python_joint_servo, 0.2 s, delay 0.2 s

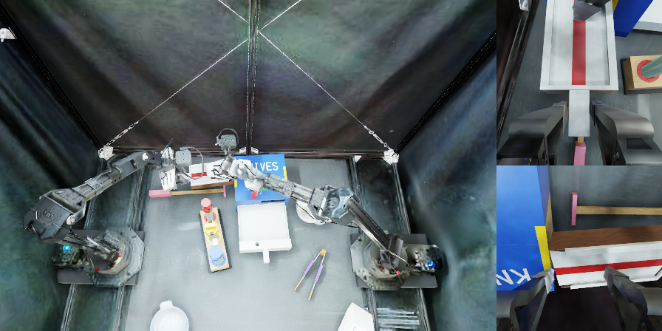R joints -23 44 -43 -18 68 64, 293 88 137, 41 21 -89, -17 97 15, 61. L joints 62 -6 37 -35 43 72, 267 232 124, 9 -52 -85, -98 -18 1, 22. Camera -223 13 1228, 44 -1 -90, 1 -100 2
right.servo_j([-0.400, 0.763, -0.750, -0.321, 1.189, 1.119])
right.gripper.move(0.061)
left.servo_j([1.073, -0.109, 0.649, -0.604, 0.758, 1.255])
left.gripper.move(0.022)

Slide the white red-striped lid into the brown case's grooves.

right.servo_j([-0.401, 0.775, -0.785, -0.310, 1.212, 1.108])
left.servo_j([1.073, -0.106, 0.649, -0.600, 0.758, 1.255])
left.gripper.move(0.000)
